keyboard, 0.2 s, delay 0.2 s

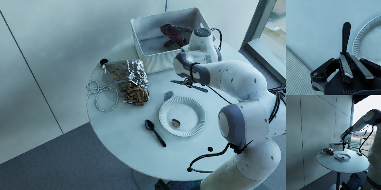R 229 1134 831, -1 100 -1, -35 -1 -93, 13. Camera 1206, 0 83 56, 100 0 0

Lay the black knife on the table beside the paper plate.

> d22 f2 s16 e7 x13
